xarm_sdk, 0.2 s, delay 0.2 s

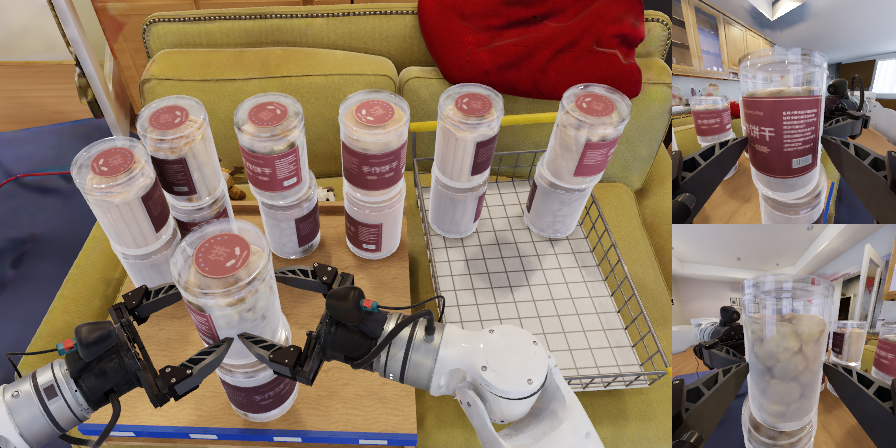R 365 120 387, 33 94 -2, 94 -33 0, 87. L 356 190 385, 56 -83 -1, -83 -56 1, 87. Camera 4 -1 966, 65 4 -76, 1 -100 -4
right.set_servo_cartesian([365.2, 120.4, 386.6, 170.4, -89.1, 80.2])
right.set_gripper_position(850)
left.set_servo_cartesian([356.0, 190.2, 385.2, 149.4, -89.1, -25.5])
left.set_gripper_position(850)

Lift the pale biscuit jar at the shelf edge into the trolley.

right.set_servo_cartesian([367.4, 84.8, 390.5, 155.6, -89.7, 94.0])
right.set_gripper_position(846)
left.set_servo_cartesian([362.1, 140.1, 390.6, 148.4, -89.8, -28.4])
left.set_gripper_position(846)
